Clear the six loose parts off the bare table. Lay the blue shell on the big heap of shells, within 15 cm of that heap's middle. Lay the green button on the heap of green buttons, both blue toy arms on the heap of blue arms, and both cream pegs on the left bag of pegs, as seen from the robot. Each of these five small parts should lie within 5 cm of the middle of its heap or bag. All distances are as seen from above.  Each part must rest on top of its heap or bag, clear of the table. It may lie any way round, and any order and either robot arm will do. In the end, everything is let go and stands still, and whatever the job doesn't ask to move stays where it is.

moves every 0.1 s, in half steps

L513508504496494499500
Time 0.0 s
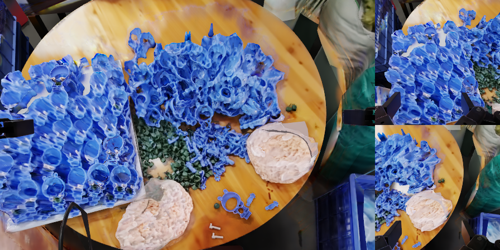C564 R592646324496588548600501505089e584601173 L411644316496586551600501506088e437601165

L527516508493486496500
L560534521485476493500
L588550532482470490500
L618568544476464488500
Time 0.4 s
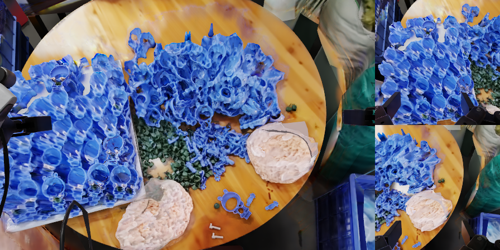C564 R592646324496588548600501505089e584601173 L419649317494589545599499515088e439598169

L636578554475458486500
L651580560473454485500
L658580563472452483500
L663582560472452483500
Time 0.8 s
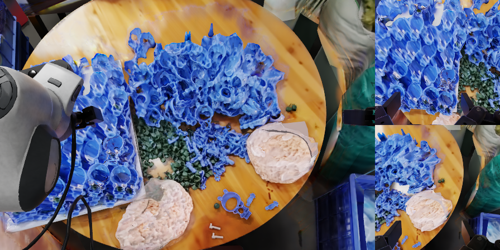C564 R592646324496588548600501505089e584601173 L440662322491595531593497536088e443588182

L665582554471450480500
L667584542471450480500
L668582534471450480500
L669582518472452483500
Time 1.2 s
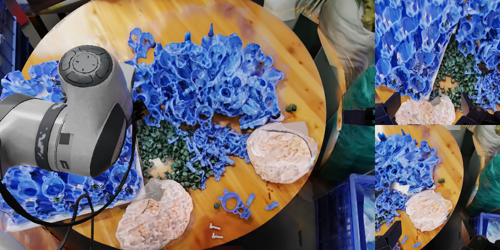C564 R592646324496588548600501505089e584601173 L464675326493598517582496557088e445579201

L671578504472454483500
L672576487476460484500
L672574475477464486500
L668570459483472488500
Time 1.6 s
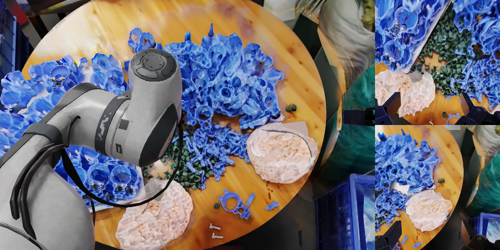C564 R592646324496588548600501505089e584601173 L487688322496600503570500571088e446576217

L665568449490480491500
L661568442496488492500
L657570434499492496500
L653576433501494496500
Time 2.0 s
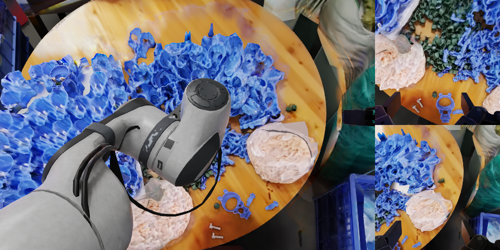C564 R592646324496588548600501505089e584601173 L509699311498600500566501575088e447575229

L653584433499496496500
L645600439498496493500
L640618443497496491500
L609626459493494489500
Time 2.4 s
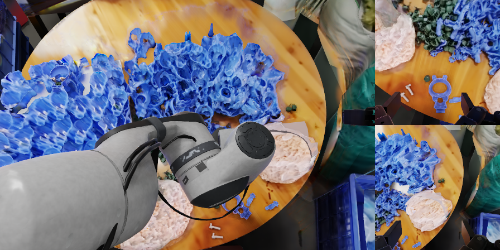C564 R592646324496588548600501505089e584601173 L527712301496600504567499575088e446578248

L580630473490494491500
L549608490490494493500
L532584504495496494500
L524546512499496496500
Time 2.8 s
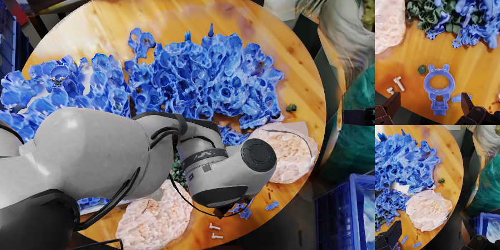C564 R592646324496588548600501505089e584601173 L532729297498600498566502575088e449586266

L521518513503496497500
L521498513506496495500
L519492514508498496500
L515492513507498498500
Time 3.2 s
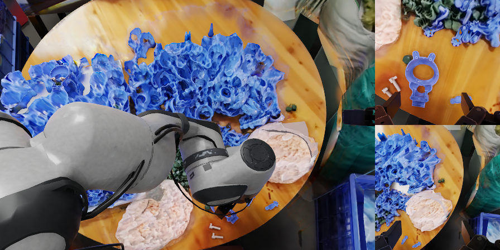C564 R592646324496588548600501505089e584601173 L533731297499600498565502576088e449588269

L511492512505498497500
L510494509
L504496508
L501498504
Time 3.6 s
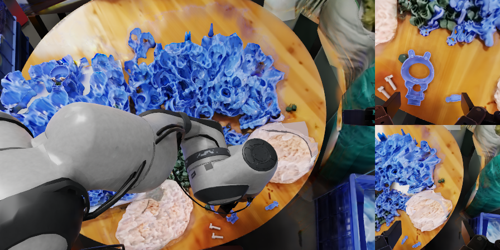C564 R592646324496588548600501505089e584601173 L535730299500600499565501576088e450588269

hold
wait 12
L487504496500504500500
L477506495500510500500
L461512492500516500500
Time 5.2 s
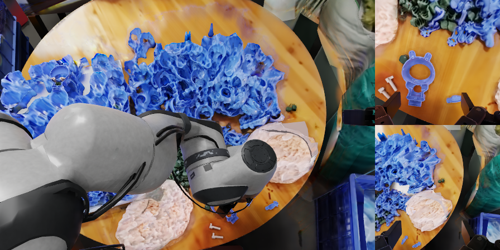C564 R592646324496588548600501505089e584601173 L534731298500600500566500575088e450588269

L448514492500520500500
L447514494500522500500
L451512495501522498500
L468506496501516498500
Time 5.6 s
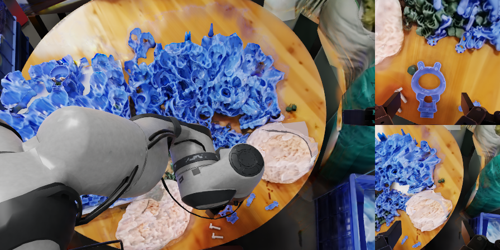C564 R592646324496588548600501505089e584601173 L527733297499600500571501570088e448587267

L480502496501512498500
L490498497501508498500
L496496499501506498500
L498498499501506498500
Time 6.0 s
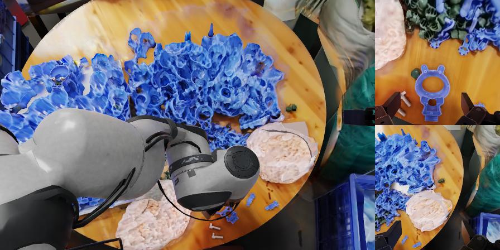C564 R592646324496588548600501505089e584601173 L526733297499600500573500569088e447586266

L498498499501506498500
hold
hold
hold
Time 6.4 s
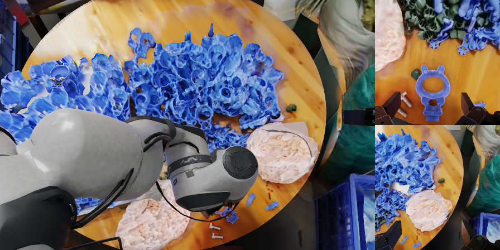C564 R592646324496588548600501505089e584601173 L525733297500600500574500567088e447586266

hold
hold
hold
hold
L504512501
